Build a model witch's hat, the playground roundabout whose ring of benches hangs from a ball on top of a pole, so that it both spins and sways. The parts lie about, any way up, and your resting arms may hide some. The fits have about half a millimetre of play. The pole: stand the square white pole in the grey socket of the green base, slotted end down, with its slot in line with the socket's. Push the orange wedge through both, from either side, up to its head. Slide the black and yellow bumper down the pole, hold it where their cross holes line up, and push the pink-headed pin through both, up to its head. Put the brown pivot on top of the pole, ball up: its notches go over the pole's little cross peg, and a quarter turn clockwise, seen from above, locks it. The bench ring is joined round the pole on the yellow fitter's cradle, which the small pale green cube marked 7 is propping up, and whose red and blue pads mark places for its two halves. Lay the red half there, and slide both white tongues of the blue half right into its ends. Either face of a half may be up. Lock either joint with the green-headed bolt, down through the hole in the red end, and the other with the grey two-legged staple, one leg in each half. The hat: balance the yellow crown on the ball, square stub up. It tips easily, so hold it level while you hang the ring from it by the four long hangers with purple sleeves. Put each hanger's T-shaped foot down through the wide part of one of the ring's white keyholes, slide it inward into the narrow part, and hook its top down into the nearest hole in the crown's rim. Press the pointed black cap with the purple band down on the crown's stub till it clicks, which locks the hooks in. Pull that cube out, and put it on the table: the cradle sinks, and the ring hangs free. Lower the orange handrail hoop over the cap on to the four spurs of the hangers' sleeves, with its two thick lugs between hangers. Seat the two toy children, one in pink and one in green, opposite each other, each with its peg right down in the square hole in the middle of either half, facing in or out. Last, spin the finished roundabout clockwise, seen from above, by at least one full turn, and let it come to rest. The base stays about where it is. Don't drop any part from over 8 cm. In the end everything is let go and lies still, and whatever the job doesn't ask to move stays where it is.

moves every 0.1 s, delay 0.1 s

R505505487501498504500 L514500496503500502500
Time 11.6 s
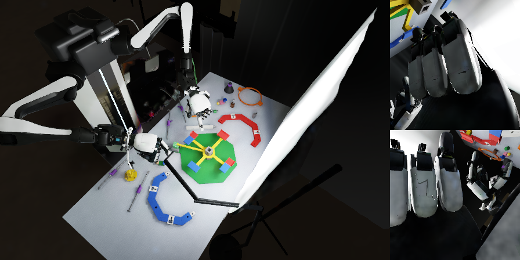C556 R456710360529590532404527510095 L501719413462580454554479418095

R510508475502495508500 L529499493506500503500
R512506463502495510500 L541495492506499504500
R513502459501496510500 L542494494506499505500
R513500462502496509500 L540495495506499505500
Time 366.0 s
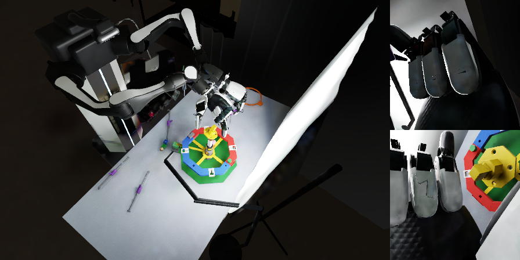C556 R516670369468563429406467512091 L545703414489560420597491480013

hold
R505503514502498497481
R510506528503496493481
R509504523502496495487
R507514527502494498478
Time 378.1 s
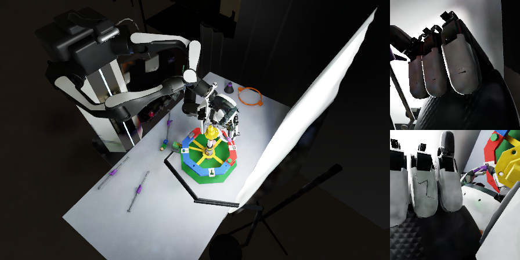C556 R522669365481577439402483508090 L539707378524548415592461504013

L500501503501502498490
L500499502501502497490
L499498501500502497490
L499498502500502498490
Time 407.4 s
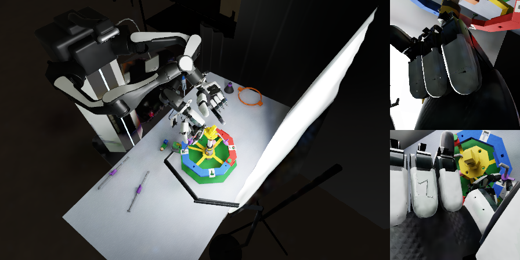C556 R520660377488534407435427482091 L493705375498510401593537502013

R501503503
R500502501
R500501500
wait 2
L503500501499499501490
L505500503
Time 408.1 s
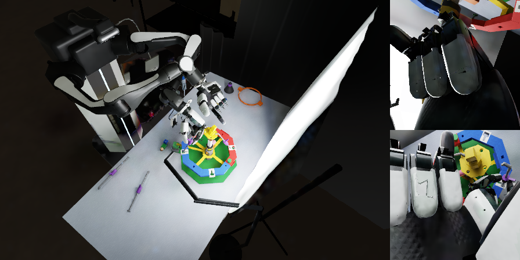C556 R520661378490532406436426482091 L493705375498510401593537502013

L505500503499498501490
L503500502
L503500502499499502490
L503500502499499503490
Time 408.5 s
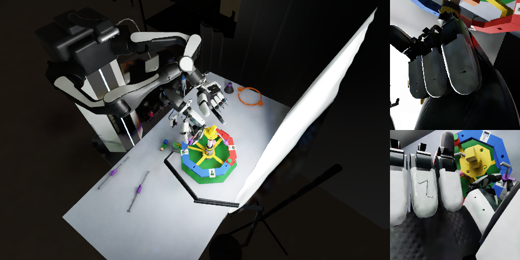C556 R520661378490532406436426482091 L493705375499509400592538502013

L504500502499498502490
L504500502499498502490
L503500501
L503501502499498502490
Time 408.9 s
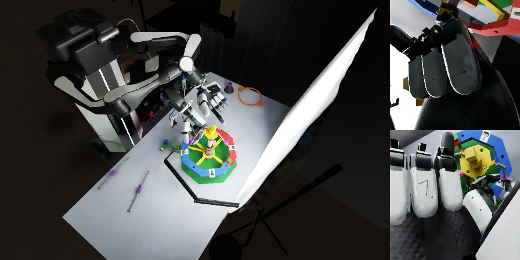C556 R520661378490532406436426482091 L494705375500508400591541503013

L503500502499498503491
L503501502499499503491
L504500501499499502491
L504500502499498502491
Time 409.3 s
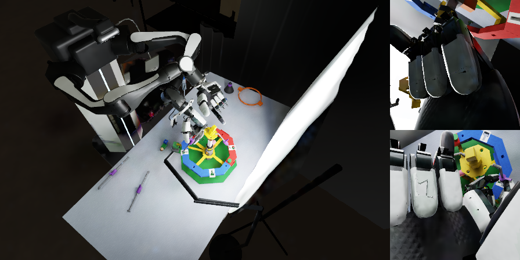C556 R520661378490532406436426482091 L495705375501507400589545504013

L504500502
L503500501499498502491
L503500501499498502491
L500502500
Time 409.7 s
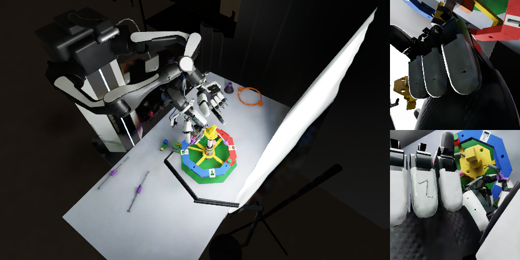C556 R520661378490532406436426482091 L496705376504506400588547506013

L498504499500501501491
L498504499
L499503499
L500504500
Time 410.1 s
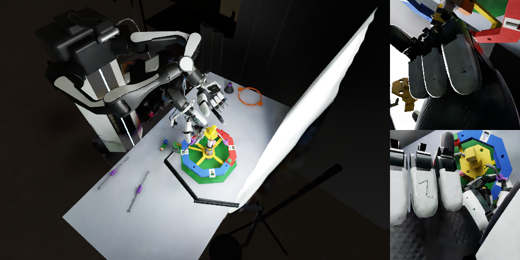C556 R520661378490532406436426482091 L496706376504506400587548506013

L500503500
hold
hold
hold
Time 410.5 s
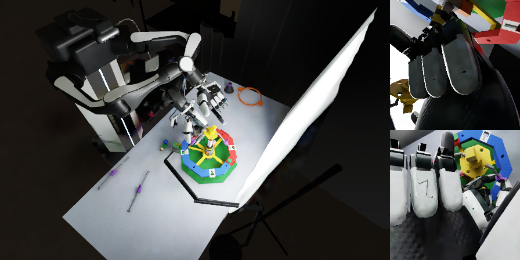C556 R520661378490532406436426482091 L496707376504506400587548506013

hold
L502502502
L504502504500499500491
L505502504
L501503501
L497504499500501500491
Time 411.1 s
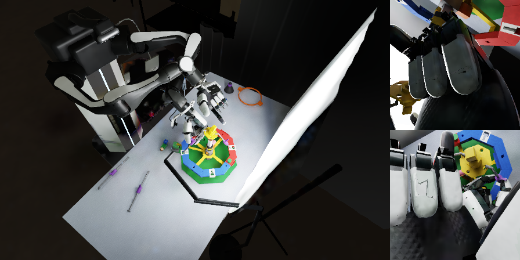C556 R520661378490532406436426482091 L496707376504505400587549506013

L497503498
L499503499
L500503500
L500503501500499500491
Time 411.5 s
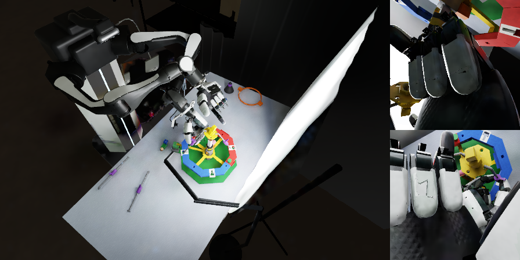C556 R520661378490532406436426482091 L496708376504505400587548506013

L500503501
L500502500501498500491
L500502500
L500502500500498501491
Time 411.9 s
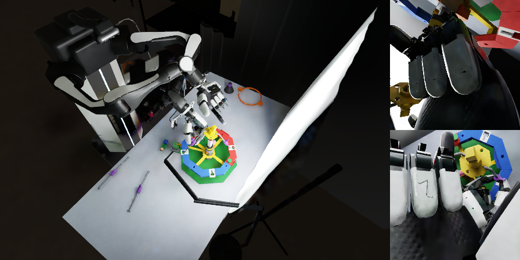C556 R520661378490532406436426482091 L496709376505505400587548507013

L500502500
L500503500
L500503499501498501491
L500503500
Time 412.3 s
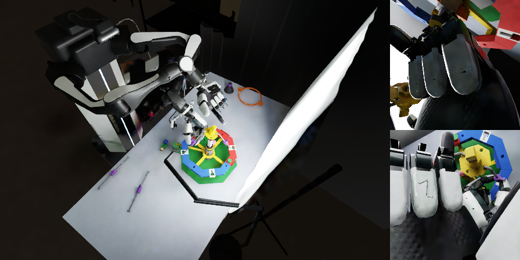C556 R520661378490532406436426482091 L496709376507505400587549508013

L500500500500500500491
L500500500
hold
hold
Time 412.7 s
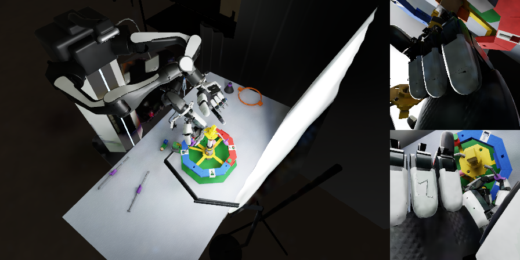C556 R520661378490532406436426482091 L496710376507505400587549509013

hold
hold
R487494495503502497500 L500500500501499500523
R475488490507504495500 L500500500501499500523
R477487488506503496500 L500500500500500501515
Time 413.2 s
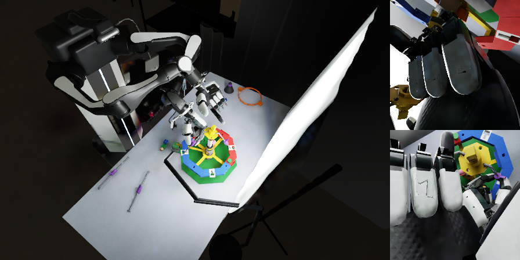C556 R518661379490535407434427480091 L496710376508506400587549510016

R473489483505504495500 L499500500500500500510
R467495481506506494500 L500500500500500500507
R464498480507506495500 L500500500500500500506
R466504478506507496500 L500499510500500500505
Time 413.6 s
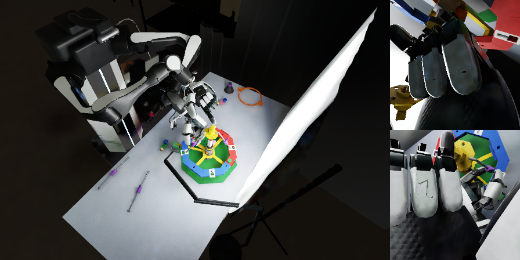C556 R508658374487543411428434479091 L496710376508506400587549510024

R467509477505509496500 L499498521500500500505
R467514477505509496500 L498498528500500500505
R479510484503505498500 L502499521
R480514484502506499500 L502499510
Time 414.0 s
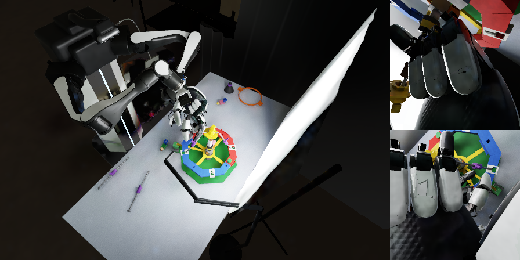C556 R496661368480551416422440482091 L495709382507506400586550509025

R476518482504509497500 L501499502
R472522481504510497500
R471525479504510497500
R471525479504510497500
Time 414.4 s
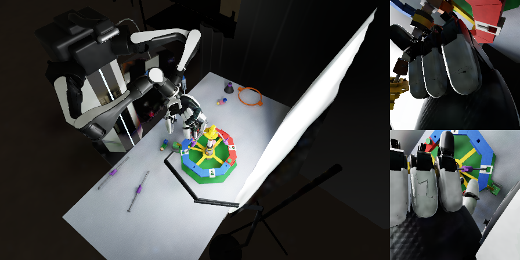C556 R487667363474557422417445488091 L496709384508506401587549510025

R472525480504509497500
R472523480504509497500
R471523480505509497500
R470523479505510497500
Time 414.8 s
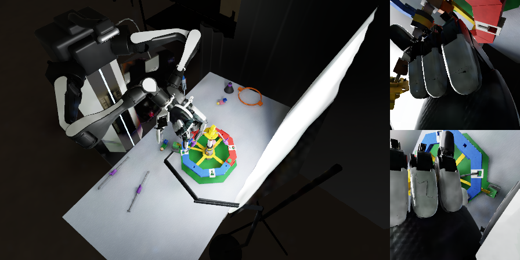C556 R477676357468563429413450496091 L496709384508506401587549510025

R468521478505510496500
R467520478505509496500
R466519479505509496500
R465518479505510496500
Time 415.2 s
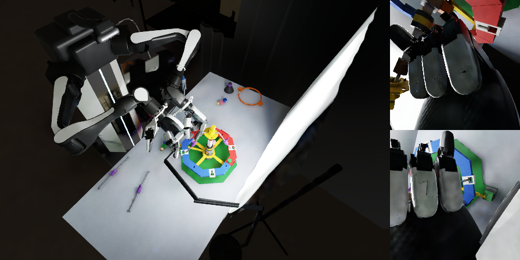C556 R466684351464570438410456503091 L496709384508506401587549510025

R465517478505510495500
R465517478505509494500
R465518478505509494500
R464519478505510495500
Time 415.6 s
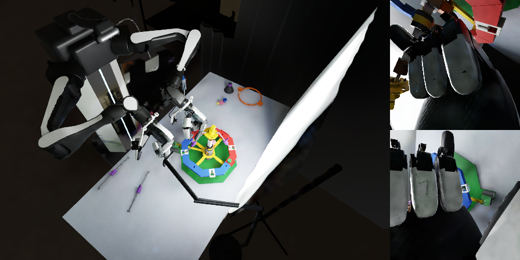C556 R455690344464577448407464511091 L496709384508506401587549510025

R464519477505510495500
R466520477505510495500
R466522477504510495500
R467523477503509495500
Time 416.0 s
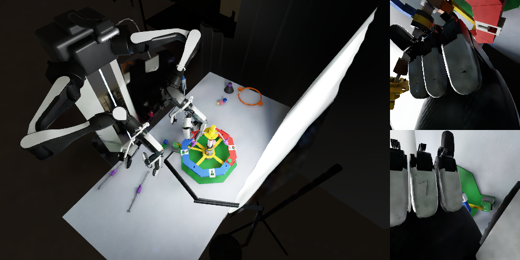C556 R444697338465584459406471520091 L496709384508506401587549510025

R467524478503509496500
R467524478503509497500
R467524477502508497500
R467524477502507498500
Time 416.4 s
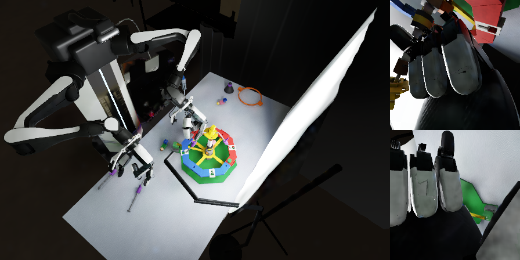C556 R434706331469589467407479529091 L496709384508506401587549510025

R466524477502506500500
R468522478501506500500
R475515483500504501500
R478512486500503503500
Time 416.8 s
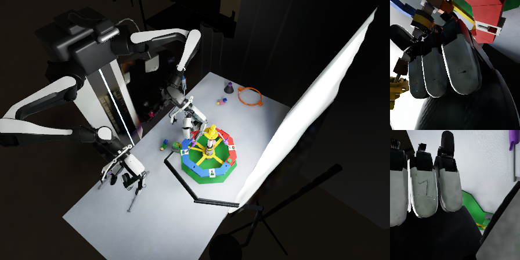C556 R424715325471592473408482535091 L496709384508506401587549510025

R482510489501502501500
R483510490501502501500
R484508491
R487506492500501502500
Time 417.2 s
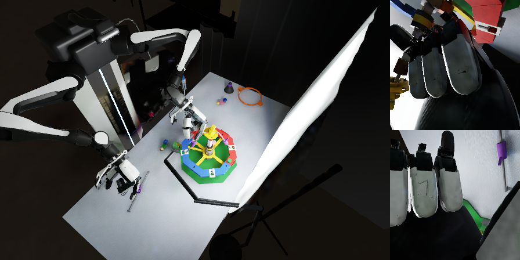C556 R418719322471592475409481537091 L496709384508506401587549510025

R490505494
R491504495501501500500
R491504495
R491504494
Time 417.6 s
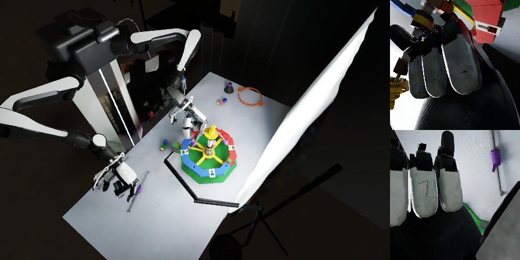C556 R415721321470593477409480538091 L496709384508506401587549510025

R492503494500501501500
R494502496
R497500497
R499500498
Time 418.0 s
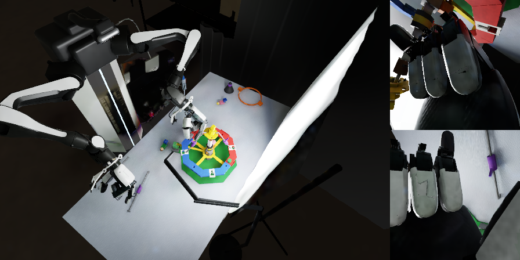C556 R413722320470593478410480538091 L496709384508506401587549510026

hold
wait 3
R505507505500500498482
R511514510501500496482
R516522516502499495474
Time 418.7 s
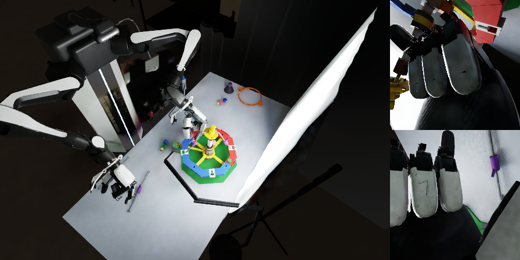C556 R414723319472593477410483540085 L496709384508506401587549510026

R520528520503498494481
R521531521503498494479
R520532521503498494486
R521531522503498494479
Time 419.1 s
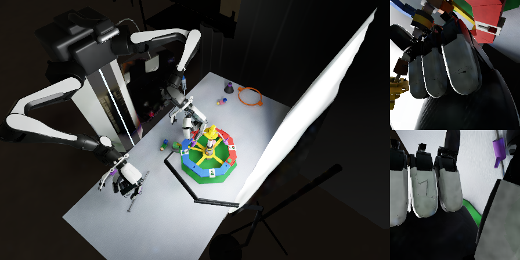C556 R421731325482596480408491539057 L496709384508506401587549510026

R519529521503499494484
R514522516503499496490
R510519513502499498492
R509517511501499497494
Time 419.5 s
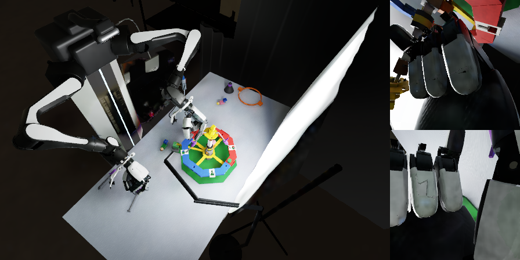C556 R428740331490598483407497538038 L496709384508506401587549510026

R508516508501499497500
R505513508
R502512505
R501510502
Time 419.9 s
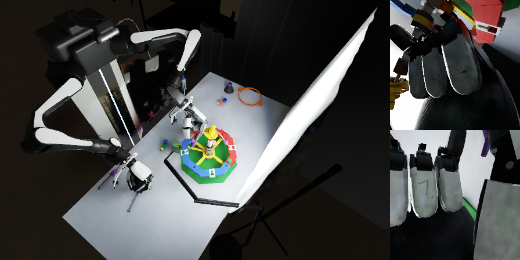C556 R430745333493598483407500537034 L496709384508506401587549510026

R500510501
R500509501
R500509501
R500509502
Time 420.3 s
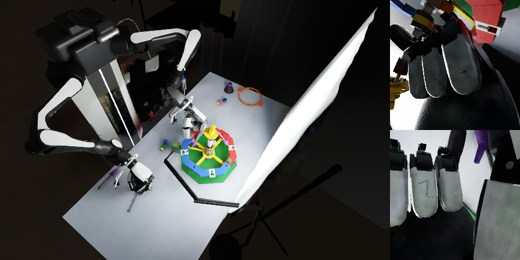C556 R430748333493598484407500537034 L496709384508506401587549510026

R500506502
R500503501
R500502501
R500503501501500500468
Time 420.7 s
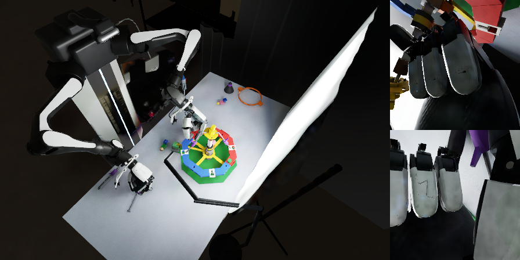C556 R430749333493598483407500537034 L496709384508506401587549510026

R500502501501500500468
R500501500500500500482
R500501500500500500489
R500501501500500500489
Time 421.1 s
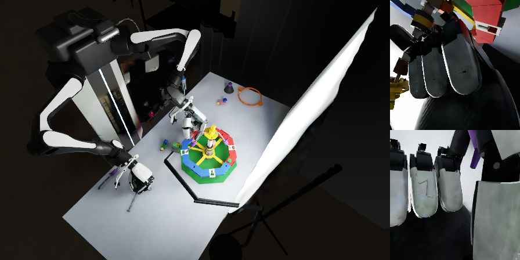C556 R430749333493598483407500537015 L496709384508506401587549510026

R500500501500500500489
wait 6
L494488506499502502505
R500500500 L488475512499505503505
L491477510498504503505
L495474511496502502506
L491471512495504503506
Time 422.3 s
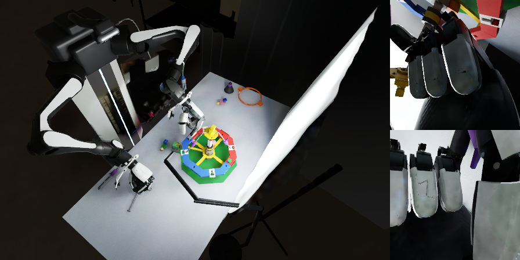C556 R431749333494598483407500537015 L491703386502505400585552504026

L487465513494506503505
L493462509491505502506
L499460505488504502506
L502461502488504502505
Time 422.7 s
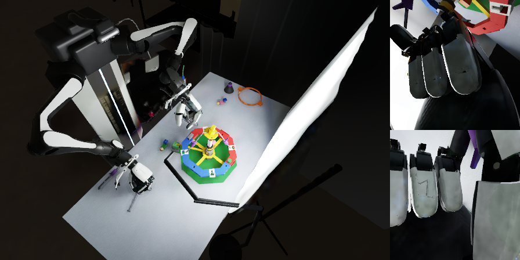C556 R431749333494598483407500537015 L487690389493496400583555492028

L509463498487502501505
L515464495486501501505
L517465493486501501505
L514478496492499501505
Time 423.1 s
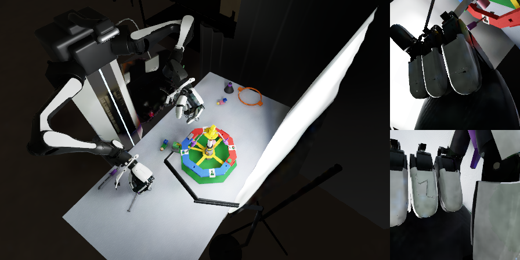C556 R431749333494598483407500537015 L488676388489478403581554478029

L515479496492500501505
L516473493489501501505
L521467492486500501505
L521467490486501502505
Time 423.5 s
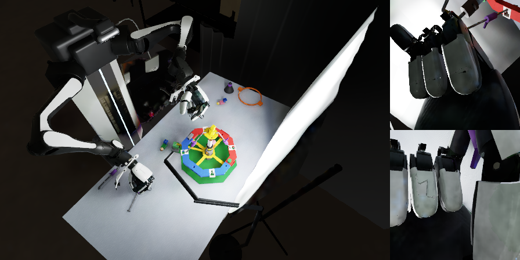C556 R431749333494598483407500537015 L493666385488465407580552470030

L520468489486502503505
L518471489487502503505
L518471489487503504505
L517470487485504505505
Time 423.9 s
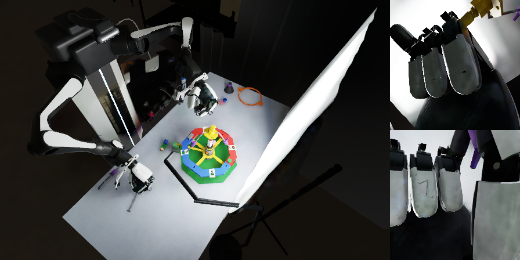C556 R431749333494598483407500537015 L501654382489448415577550459030

L514477490489503504505
L511482489490505505505
L511480486487507509505
L516478485486510505506
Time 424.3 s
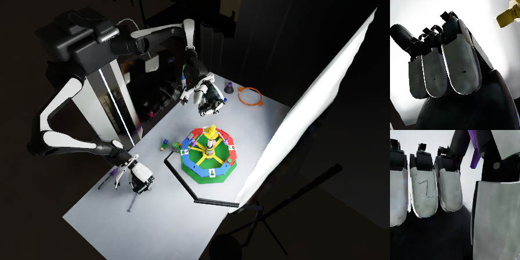C556 R431749333494598483407500537015 L506644378490433427569548446031

L520479485486511502506
L530484489490512500507
L535491491496513498506
L538490495496510500505
